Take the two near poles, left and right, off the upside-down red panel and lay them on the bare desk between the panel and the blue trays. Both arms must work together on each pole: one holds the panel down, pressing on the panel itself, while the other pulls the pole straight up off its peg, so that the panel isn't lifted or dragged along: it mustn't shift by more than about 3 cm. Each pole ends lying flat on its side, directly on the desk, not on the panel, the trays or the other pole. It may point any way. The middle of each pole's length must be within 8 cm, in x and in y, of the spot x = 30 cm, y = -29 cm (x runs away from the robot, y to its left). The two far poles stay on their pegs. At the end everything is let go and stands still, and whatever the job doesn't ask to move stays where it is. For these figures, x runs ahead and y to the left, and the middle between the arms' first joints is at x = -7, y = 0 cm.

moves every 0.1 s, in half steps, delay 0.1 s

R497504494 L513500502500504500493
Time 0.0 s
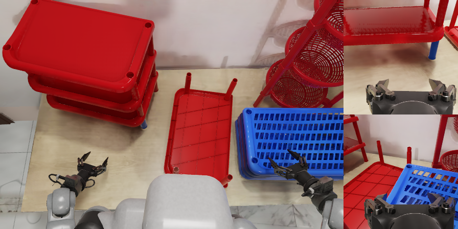C568 R608755309470558576593501536090e598722164 L417794318524558577596500470090e408751174

R492508489502498502500 L525500505500510500494
R489510486e484464483 L532500506498514500500e456484513
R491512485502500502500e484452481 L530500507498512502500e450478514
R490518481500500502500 L529504505498512502500
R490516481500500502494 L533502504500512500493
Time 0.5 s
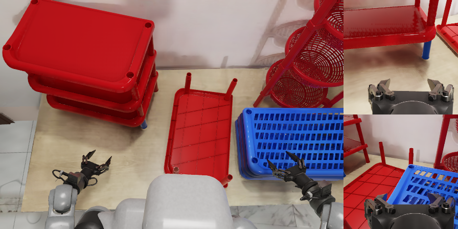C568 R606756307468555577593501537090e595717162 L423795319530560574592501462084e401749177

R491514483502498502494 L532500506500512500493
R489512486502498502495e486478488 L532500506498512500495e450480524
R491512485503500504500e486478488 L530502507498514500500e442474527
R490516481 L529504503498514502500
R488514482500498502500 L529504505498512500493
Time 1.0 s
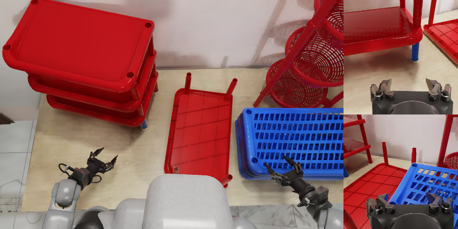C568 R604759303467553578592502538084e591715159 L431795321538560570587501452078e390745183

R487512484502498502500 L532502506500512500493
R489514484503498504500 L529502505500512500495e451476532
R489512484 L529502505498512500500e444468537
R491512485502500502500 L529506503496512503500
R491512485504498501493 L527504505498512502493
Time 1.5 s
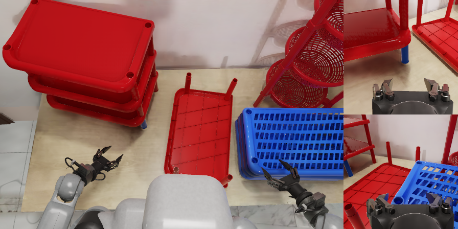C568 R602762300465551579592502540084e587715157 L439795322545561565582501443071e381742190

R489512484505498503493 L527502505498512500493
R491510485503500504495 L529502505498512500495e455474543
R491512485502500502500 L529502505498512500500e450466548
R491512485504498501500 L529504503498512502500
R489510484 L527504505500512502493
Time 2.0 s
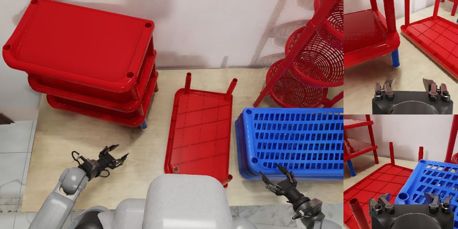C568 R598765296462547580591502542078e582716155 L446795324551562560575501434065e372738201

R491512485503500504500 L530502507500512500493e465476549
R489512486 L528502507498512500495e460468556
R491512485504498501500 L527504503498512502500
R491510485 L527502505498512502500
R491512485503500504493 L527502505498512500493e470470559
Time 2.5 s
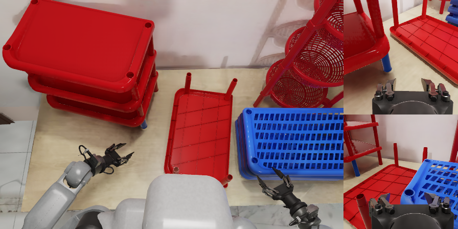C568 R596767293461544580590502543078e578717153 L454795325557563553568501426058e364733214

R489510484503500504493 L526502507498512500493e468462565
R491512483502500502495 L527504505498512502495
R491512485504498501500 L528502507500512502500
R491512485 L528502507500512500500
R493512485503500504500 L526504507498510502493e481454573
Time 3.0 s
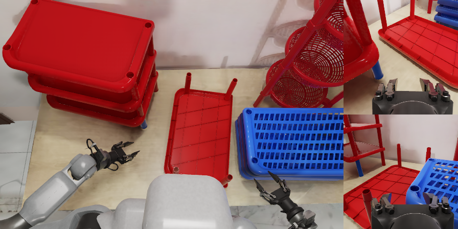C568 R593770289459542581589502545071e574718152 L461796327562564546559501419052e359728228

R491510485 L526502507498510502493e484462568
R491512487502500502500e493488497 L525502503498512502495
R489512486504498501500e497484496 L527502505498512500500
R491516483503498504500 L530502509500510500500
R491516485503498504494 L530502509500510502492
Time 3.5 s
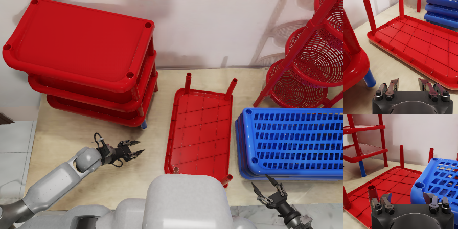C568 R591772286457538582589502546071e572717151 L468796328565565539551501414045e358729239

R492514489502498502494 L530502507498510502492e512534530
R492514491502498502500e502490500 L530502507498510502495e511526535
R492514489e504486499 L529504505498510502500
R491516487501498504500 L529504505498510502500
R492514491 L527504505498510502491
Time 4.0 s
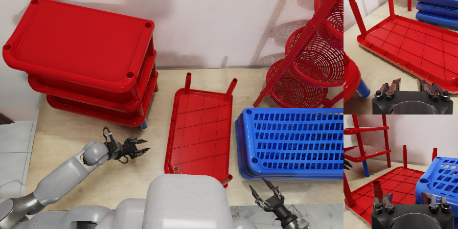C568 R588776283455535582588503548066e572716151 L475797329566568532542502409038e362739246

R493516495502498502500 L527504505498508502491e511518539
R491514496504498501500 L529506505499508504494e511512545
R491516496505498503500e513490504 L529506505499510506500
R491516496e517486503 L531506502497510505500
R491520494500496502500 L529506505497508505490
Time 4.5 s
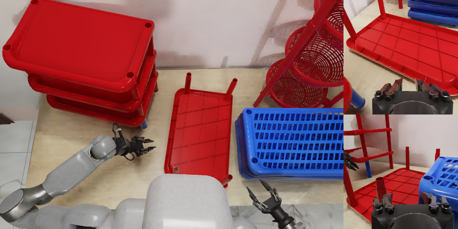C568 R586779282453532582587503549066e573717151 L482799330566571526535502406030e365743256

R491518496 L527508505499508506490
R492516500502496502500 L525510503499508506493
R490514502 L525510501497508507500
R492516501502496502500e517504505 L527508503497508507500
R492516500504496501495e520502506 L525508503499510506491
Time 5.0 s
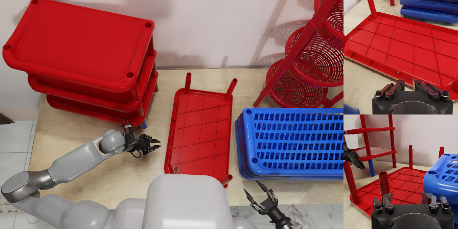C568 R584783282450530581586502552066e575718152 L490800331564574520528502404020e367737271

R492518500502496502495 L525510503499510506491
R492518500503498504500 L527510503497508507494e520466561
R492518501502496502500 L527510505499508506500e522464563
R492518501502496502500 L525508505500508508500
R492516501 L525510501499508506500
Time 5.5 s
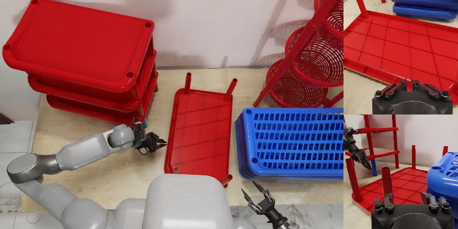C568 R583787281447527581584503554062e578720153 L497803331561578514521501402012e372730286

R490516500502496502500 L527508503499508506500
R490516502 L527512501497506507500e530468553
R492516501504496501500 L525508505499506506500
R492516501504496501500 L523510504499506506494
R492518501502496502500 L525510503499506506494e535472546
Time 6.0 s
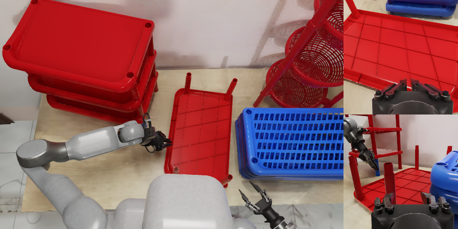C568 R581791281445525580583502556062e579724155 L504805332558581509515501401009e380724298

R492516501 L527510503499506506500e538468548
R492516501502496502500 L525510505500506508500
R492516500505496503500 L525510503499504506500
R492516501e495530507 L527510503499504506496
R492516501502498502500e491530506 L525512503499504506500e542472537
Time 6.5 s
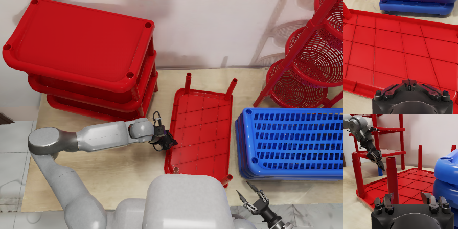C568 R579795281442522578581502559062e580729156 L511807332554584506510500401000e389719308

R492516501502498502500 L525510505501504506500
R492516501502496502500 L523512506501502506500
R492516501 L525512501499502506500e545476532
R492516501504496501495 L525512501499502506500e549468533
R492516500504496501495 L525510505501502508500
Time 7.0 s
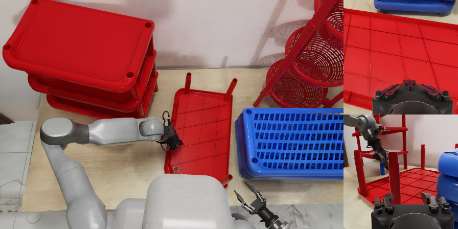C568 R577799281440520577579502561060e580734158 L518809333550587504508501400000e400714316

R492518501 L525512503499502506500
R492516501502496502500 L527512501499502506500
R492514501 L525512501499502506500e550468525
R492516501504496501500e496526511 L525512501501502506500e554466524
R490518502504496501500e496528511 L522512508501502506500
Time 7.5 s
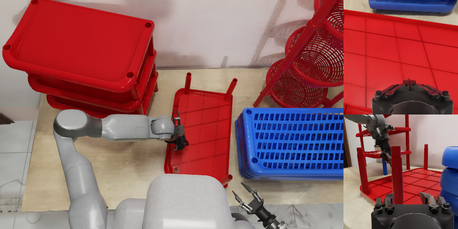C568 R575803281437518576577501564057e580738160 L524812333545589504506501400000e411710321

R494518503 L521512502
R492514501502498502500 L519512503501500504500
R492514500502496502500 L516512501499500506500e550464515
R494512501 L518508499e554452516
R496508501502498502500 L508504511
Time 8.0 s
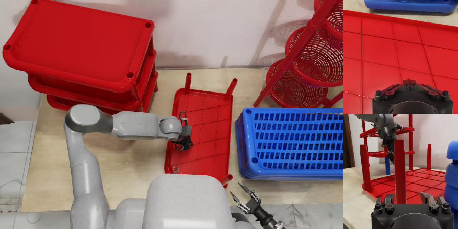C568 R573807281436515575576501565057e580742162 L530814333542591502505500400000e421705325

R494510501 L505510505
R494512501502498502500 L510510500500502502500e536472505
R494510501 L512512498e544464506
R496510501502498502500 L507508505
R496508501 L503510504
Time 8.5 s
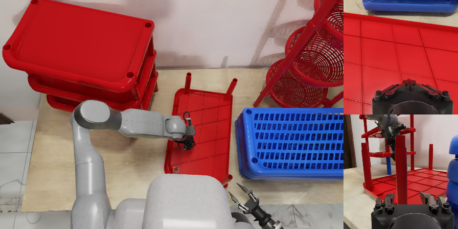C568 R572809281434513574575501566057e580745163 L532817333541591503504501400000e429699326

R496508501 L506508501500500502500e527484503
R496506501502498500500 L508508499e531480502
R496508501 L507506503
R496508501502496502500 L505508503
R494508501 L508508500498500502500
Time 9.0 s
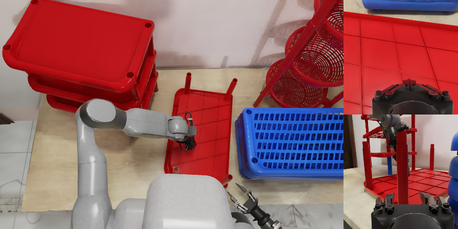C568 R571811281433512573574500567057e580747164 L533818334540591503504501400000e434697327

R496508503 L508508499e523494502
R496508501 L508508499
R496508501502498500500 L506508501
R496508501 L506506501
R496506501 L504506497
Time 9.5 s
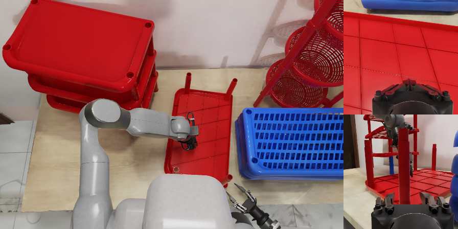C568 R570813281433511573573500568057e581748165 L535820334539592502504501400000e437697327

R498504500 L504504497
L502504498
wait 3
R489502508
R483502516
R478500523
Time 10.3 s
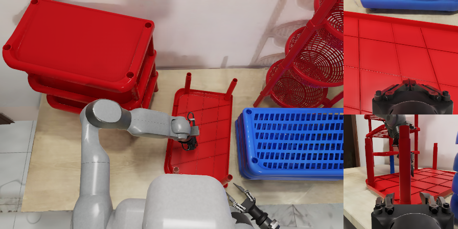C568 R568814283432511573573499568057e581750166 L535821334539592502504501400000e437697327

R478500523
R477500521
R486498513
R488498512
R487500515
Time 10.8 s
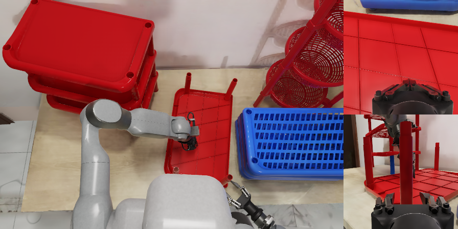C568 R564814286432511573573499568057e579752167 L535821334539592502504501400000e437697327

R485500517
R487500515
R486500513
R488500512
R493498507500500502460
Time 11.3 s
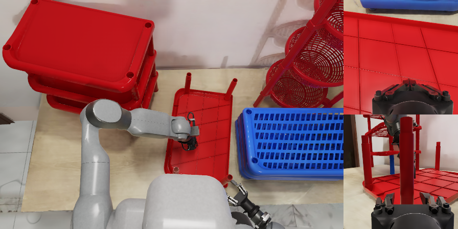C568 R561815290432511572573499568057e578753168 L535821334539592502504501400000e437697327

R499498504500500502460
R500498502500500500460
R500500500500500500472
R500500500500500500471
R500498500500500500471
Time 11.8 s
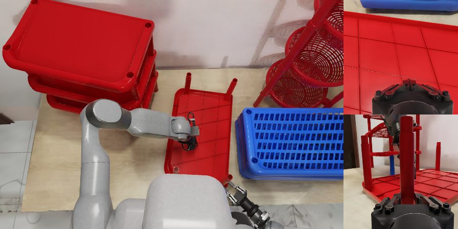C568 R561815290432511572573500569029e578754168 L535821334539592502504501400000e437697327

R496498501
R492500501
R488500502
R488500502
R488500502
R490498502
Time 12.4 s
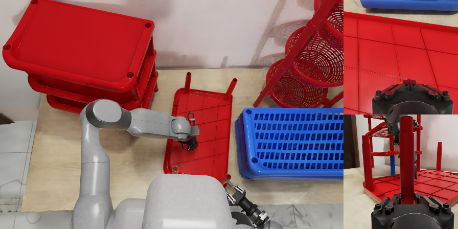C568 R559815290432511572573499569029e577754168 L535821334539592502504501400000e437697327

R490498502
R488500502
R488500500
R488500500
R488500500
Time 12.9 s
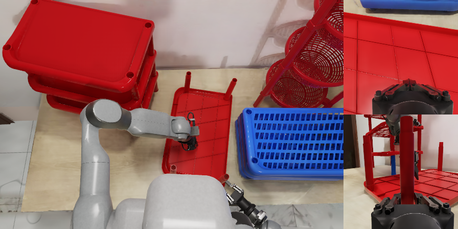C568 R557815291432511572573499569029e576754167 L535821334539592502504501400000e437697327

R488498502
R488498502
R492500500
R496500499
hold
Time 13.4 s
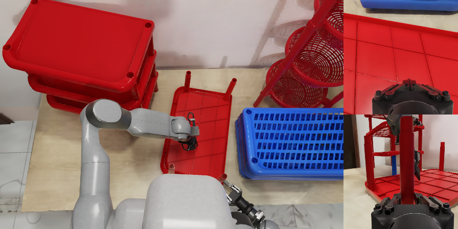C568 R555815291432511572573499569029e575754167 L535821334539592502504501400000e438698327

hold
L500506500
L500510500
L500514500
L500512500
L498512500
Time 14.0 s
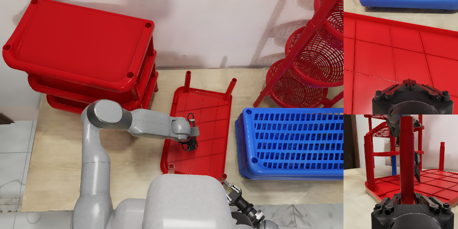C568 R555815291432511572573499569029e575754167 L535823333539592502504500400000e438699327

L498512502
L499510504
L496508501
L496508499
L494508499
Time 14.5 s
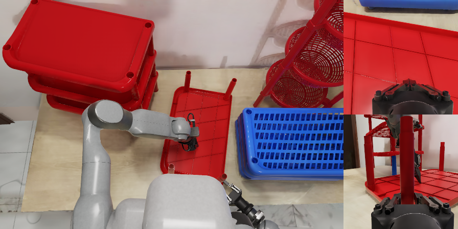C568 R555815291432511572573499569029e575754167 L536823334540592502504500400000e438700327

L494508499
L494508499
L494508499
L494508499
L494508499
L494508499
L494508499
L494508499
L494508499
L494508499
R500488500 L494508499
R500476500 L494508499
R500468500 L494508499
R500468500 L494508499
R500468502 L494508499
R500468502 L494508499
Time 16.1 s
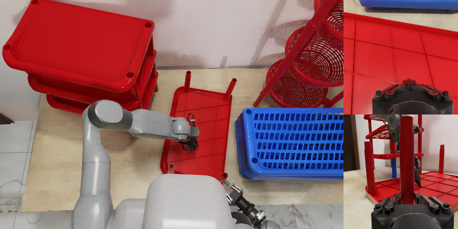C568 R555808291432511573573500568029e575751165 L536823334540591502504500400000e438700327

R500468500 L494508499
R502480500 L494508499
R504492501 L494508499
R505498503 L494508499
R505498503 L494508499
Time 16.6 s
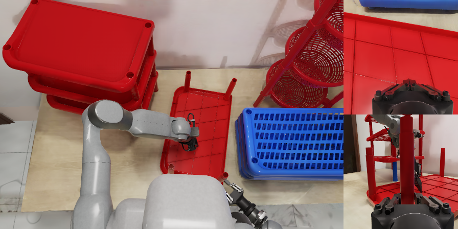C568 R554804291432511572573500569029e576747163 L536823334540591502504500400000e438700327

R504498501 L494508499
R502498502 L494508499
L494508499
L494508499
L494508499
L494508499
L494508499
L494508499
L494508499
R502502500485496497490 L494508499
R500502500468492492490 L494508499
R498496498465490488490 L494508499
R495494497467488488490 L494508499
R497498496465488488490 L494508499
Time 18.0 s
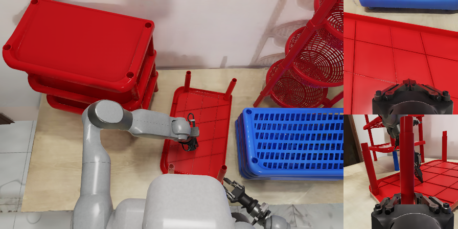C568 R555805291430532564570514570029e585741164 L536823334540591502504500400000e438700327

R497498496465488486490 L494508499
R495496497465486488490 L494508499
R496494499465486488490 L494508499
R498496502465490488490 L494508499
R498496500465490488490 L494508499
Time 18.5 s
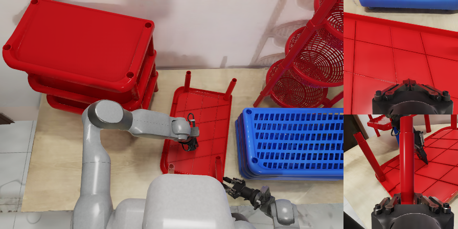C568 R555807290430558542566531568029e600733170 L536823334540591502504500400000e438700327

R504502499467498488490 L494508499
R509504506471506485490 L494508499
R511506504473516485490e540470529 L494508499
R513506506477520484490e572404549 L494508499
R515514493473520485490 L494508499
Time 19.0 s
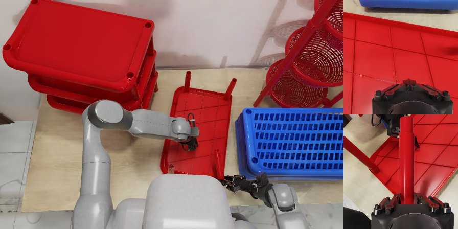C568 R558808293442575532578540549029e614724182 L536823334540591502504500400000e438700327

R515522481468518484490 L494508499
R513520483470518483490e565390596 L494508499
R511520484470518483490e551412598 L494508499
R511520484470518483490 L494508499
R512520486471518485490 L494508499
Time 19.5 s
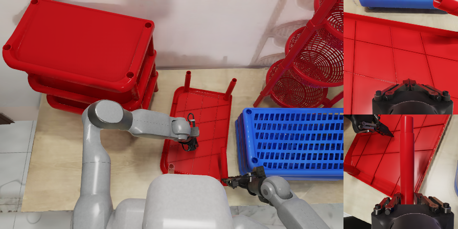C568 R564813291460589521591536520029e629702201 L536823334540591502504500400000e438700327

R513516493474518482490 L494508499
R516516497475516478490 L494508499
R514512499481512473490 L494508499
R515510505486506468490 L494508499
R512506508489502465490 L494508499
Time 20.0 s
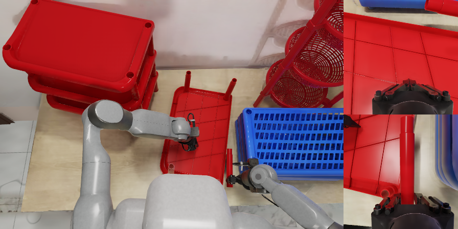C568 R572817289485599506599515499029e634702222 L536823334540591502504500400000e438700327

R510506512491500465490 L494508499
R508506511490498467490 L494508499
R508506511490498467490 L494508499
R513506514491500465490 L494508499
R511508514490500467490 L494508499
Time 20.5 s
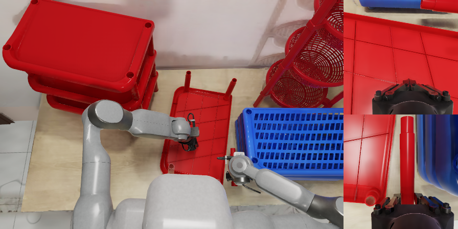C568 R579818291520598497598480497029e634711247 L536823334540591502504500400000e438700327

R500508510492498481490 L494508499
R502508510495498483490 L494508499
R516506507496500476490 L494508499
R520502519495498474490 L494508499
R514504518497498484490e460456587 L494508499
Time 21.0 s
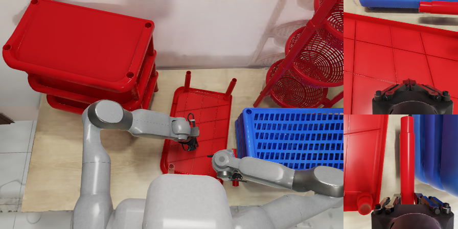C568 R581820291538592489592461498029e628712270 L536823334540591502504500400000e438700327

R509508517500498492490e473470552 L494508499
R508510509 L494508499
R505512505499500496490 L494508499
R507512503e480478532 L494508499
R504512499499500496490e476470537 L494508499
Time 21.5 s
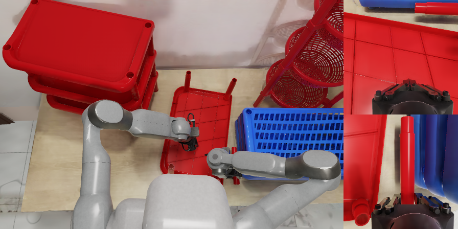C568 R582823292542590489591458499029e622706282 L536823334540591502504500400000e438700327

R509506506 L494508499
R505508505 L494508499
R505508503500502498490e481480526 L494508499
R504510501e474476533 L494508499
R508506509501498496490 L494508499
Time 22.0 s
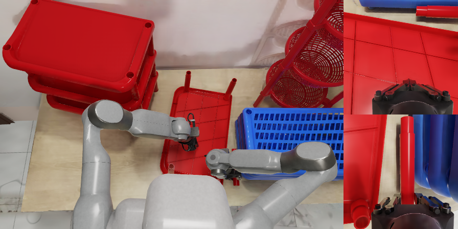C568 R583825292544589488590456499029e618702288 L536823334540591502504500400000e438700327

R507508505 L494508499
R505510503499500496490 L494508499
R504508501e476486525 L494508499
R502506502e478480525 L494508499
R505504505 L494508499
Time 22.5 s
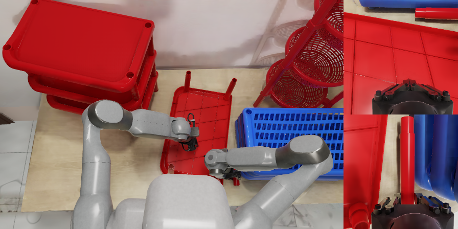C568 R584827292546588488589454499029e614700292 L536823334540591502504500400000e438700327

R505502503 L494508499
L494508499
L494508499
L494508499
L494508499
L494508499
L494508499
L494508499
L494508499
L494508499
L494508499
L494508499
L494508499
R500500500500500500514 L494508499
R500500500500500500509 L494508499
R500500500500500500508 L494508499
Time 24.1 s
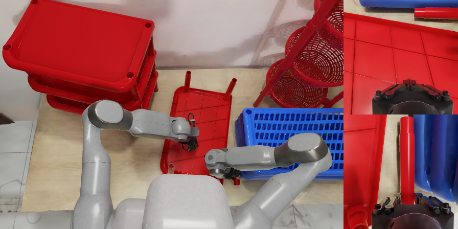C568 R584827293546588488589454499037e613699293 L536823334540591502504500400000e438700327

L494508499
L494508499
L494508499
L494508499
R494490501 L494508499
R487480505502500502500 L494508499
R481474506503500504500 L494508499
